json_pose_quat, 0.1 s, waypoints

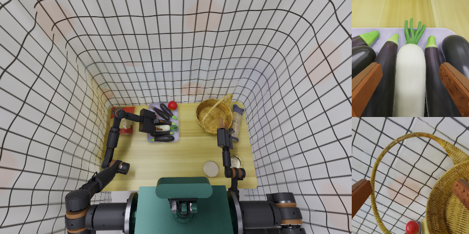R 450 -252 220, 100 -3 7, 5 -52 -85, 72. L 494 122 79, 1 -74 -67, -100 -2 0, 49. Camera 68 19 1155, 41 0 -91, -1 -100 -1
{"right": {"position": [0.450, -0.252, 0.220], "rotation": [0.351, -0.588, 0.342, -0.643], "gripper": 0.072}, "left": {"position": [0.494, 0.122, 0.079], "rotation": [0.284, 0.652, -0.642, 0.287], "gripper": 0.049}}

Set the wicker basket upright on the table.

{"right": {"position": [0.454, -0.241, 0.227], "rotation": [0.383, -0.584, 0.349, -0.625]}, "left": {"position": [0.494, 0.121, 0.079], "rotation": [0.287, 0.649, -0.643, 0.288]}}
